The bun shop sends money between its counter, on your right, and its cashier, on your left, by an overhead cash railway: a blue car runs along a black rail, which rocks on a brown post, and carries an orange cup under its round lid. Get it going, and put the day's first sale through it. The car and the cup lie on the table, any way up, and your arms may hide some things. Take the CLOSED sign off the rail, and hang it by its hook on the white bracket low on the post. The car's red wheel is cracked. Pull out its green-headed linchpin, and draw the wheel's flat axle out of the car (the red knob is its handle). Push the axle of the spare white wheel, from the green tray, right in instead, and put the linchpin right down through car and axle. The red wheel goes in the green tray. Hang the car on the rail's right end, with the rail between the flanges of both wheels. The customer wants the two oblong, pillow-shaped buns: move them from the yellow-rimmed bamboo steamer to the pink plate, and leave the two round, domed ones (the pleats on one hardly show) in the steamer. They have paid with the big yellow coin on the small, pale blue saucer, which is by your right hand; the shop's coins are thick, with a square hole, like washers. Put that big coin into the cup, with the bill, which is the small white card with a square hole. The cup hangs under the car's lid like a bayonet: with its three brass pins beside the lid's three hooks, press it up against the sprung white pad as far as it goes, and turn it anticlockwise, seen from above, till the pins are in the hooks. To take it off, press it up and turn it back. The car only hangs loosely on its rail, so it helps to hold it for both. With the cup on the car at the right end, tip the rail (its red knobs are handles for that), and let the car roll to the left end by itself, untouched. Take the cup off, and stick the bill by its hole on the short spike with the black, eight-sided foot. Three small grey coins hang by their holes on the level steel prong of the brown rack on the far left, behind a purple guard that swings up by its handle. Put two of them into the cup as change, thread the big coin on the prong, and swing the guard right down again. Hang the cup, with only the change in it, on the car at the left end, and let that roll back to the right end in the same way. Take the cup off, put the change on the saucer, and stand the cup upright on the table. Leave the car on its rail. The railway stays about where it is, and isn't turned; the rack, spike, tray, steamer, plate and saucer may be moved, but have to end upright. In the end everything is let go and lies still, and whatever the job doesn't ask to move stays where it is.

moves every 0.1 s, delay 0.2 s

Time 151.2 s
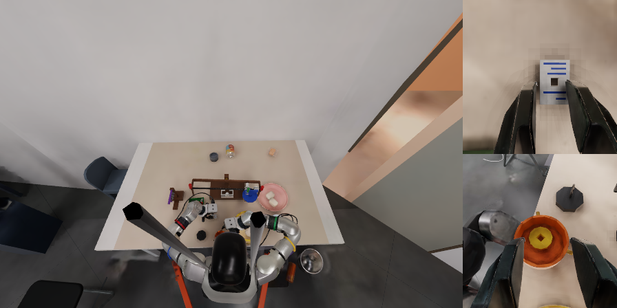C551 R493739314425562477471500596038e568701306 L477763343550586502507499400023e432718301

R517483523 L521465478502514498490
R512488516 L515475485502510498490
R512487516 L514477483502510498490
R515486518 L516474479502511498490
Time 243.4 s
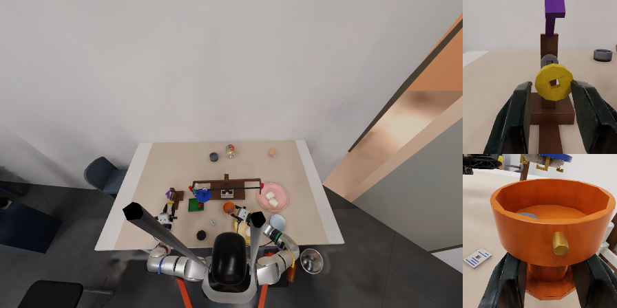C551 R498740346412509547543474586032e571728293 L414741355496489599600500504031e422718280

L500502506
L500502506e502507498
L500501506e502507497
L501501506
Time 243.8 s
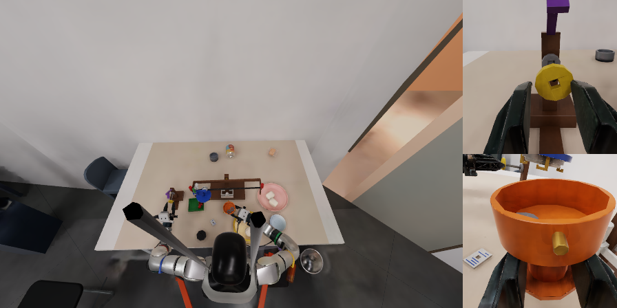C551 R498740346412509547543474586032e571728293 L413741357495489599600500505031e422720281

L502499507
L502500507
L500500500
L500500500500500500490
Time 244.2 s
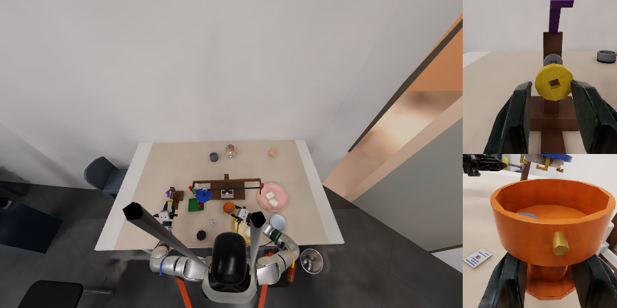C551 R498740346412509547543474586032e571728293 L413741359496488599600501505031e423721281

hold
L500498502
hold
hold
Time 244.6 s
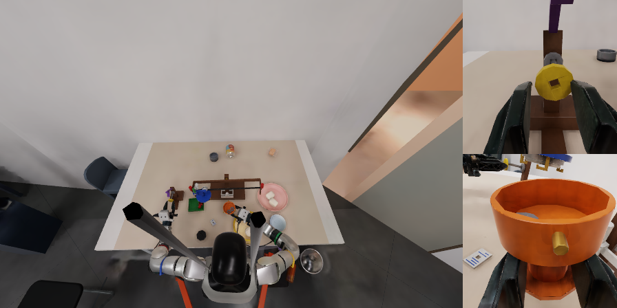C551 R498740346412509547543474586032e571728293 L413741359496489599600501504031e423721281

L502500500
L504500498500500500490
L504500500
L503500502
L503500505
L503500506
L503501507
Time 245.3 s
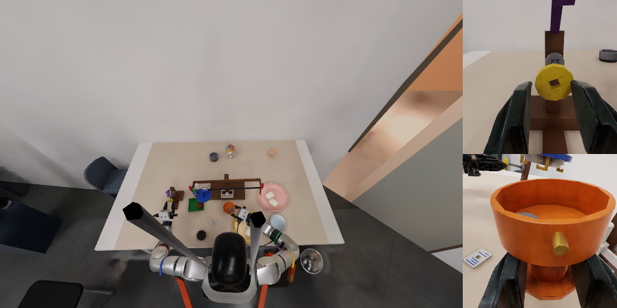C551 R498740346412509547543474586032e571728293 L413741359495488599600501506031e423721281

L503503508
L503504507
L502504507
L502503508
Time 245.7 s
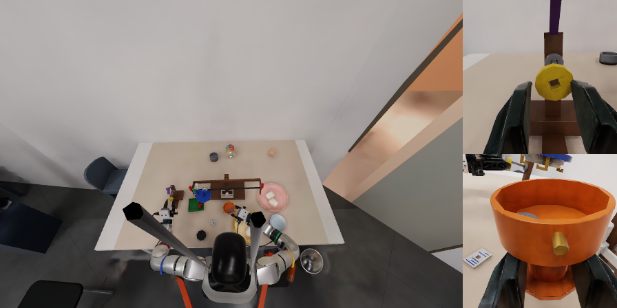C551 R498740346412509547543474586032e571728293 L413740361495488599600501505031e424722282

L501502508
L501502507
L501503508e503507501
L501502508e503507501
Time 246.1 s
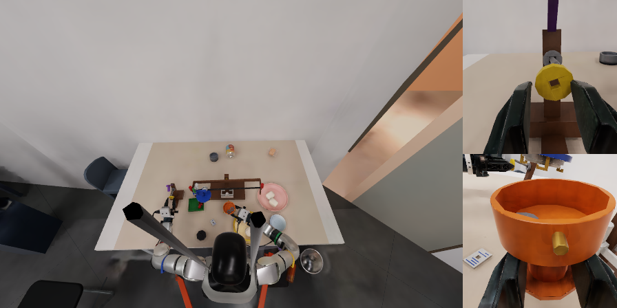C551 R498740346412509547543474586032e571728293 L413741364496488599600502504031e424723284

L501500505
L502501502
L503501501
L503501501
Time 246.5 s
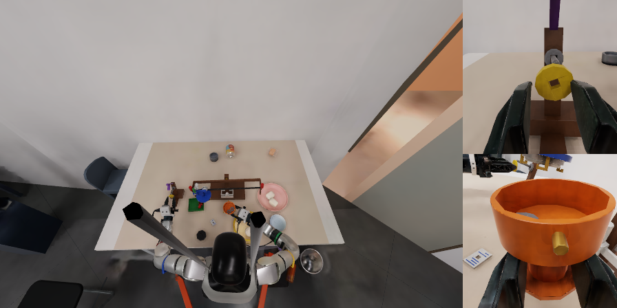C551 R498740346412509547543474586032e571728293 L412741365495489599600501506031e425724284

L503501501
L503501501
L502501500
hold
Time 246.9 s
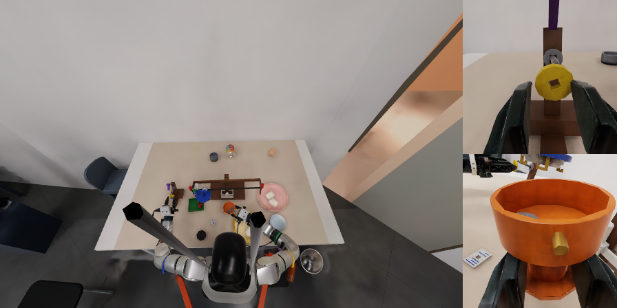C551 R498740346412509547543474586032e571728293 L413741365495489599600501505031e425725284

hold
L501499503
L501498506
L501497508499501499490
L500497507
L499498506
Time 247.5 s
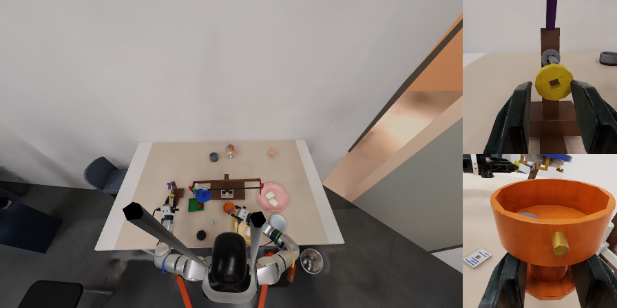C551 R498740346412509547543474586032e571728293 L414741367496489599600501504031e425725285

L497496507
L496496506
L497498506
L497499505
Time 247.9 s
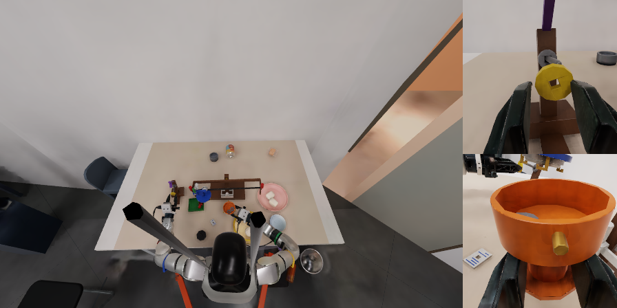C551 R498740346412509547543474586032e571728293 L415740369498490599600501502031e426724286

L497499506
L497499507
L497498508
L497493506
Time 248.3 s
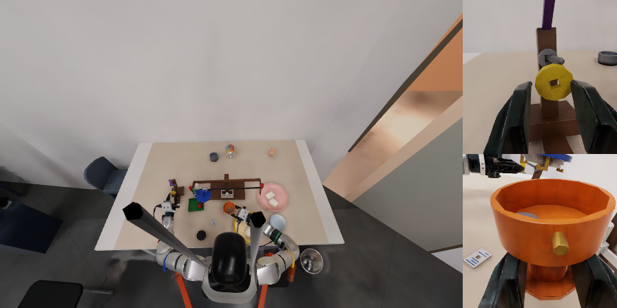C551 R498740346412509547543474586032e571728293 L414742371497492600600500503031e427725288

L500500500500500500490
L500500500
hold
L498494501
